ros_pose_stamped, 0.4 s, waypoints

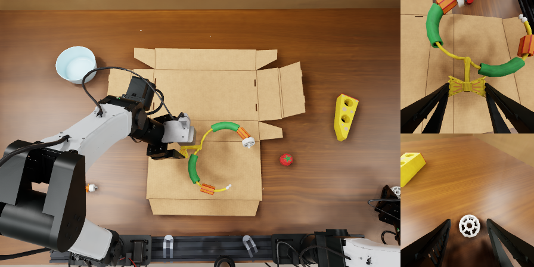R 135 -514 14, 79 -31 -53, -36 -93 0, 62. L 262 79 64, -10 -60 -79, -100 7 7, 61. Camera 65 30 788, 30 0 -95, -1 -100 0
right_pose: {position: {x: 0.1346, y: -0.5143, z: 0.0143}, orientation: {x: 0.861, y: -0.162, z: 0.474, w: 0.090}}
right_gripper: {position: 0.0619}
left_pose: {position: {x: 0.2623, y: 0.0793, z: 0.0638}, orientation: {x: 0.651, y: -0.686, z: 0.196, w: 0.257}}
left_gripper: {position: 0.0608}

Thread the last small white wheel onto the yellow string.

right_pose: {position: {x: 0.1360, y: -0.5179, z: 0.0139}, orientation: {x: 0.862, y: -0.164, z: 0.470, w: 0.097}}
right_gripper: {position: 0.0620}
left_pose: {position: {x: 0.2622, y: 0.0795, z: 0.0639}, orientation: {x: 0.652, y: -0.687, z: 0.195, w: 0.255}}
left_gripper: {position: 0.0507}
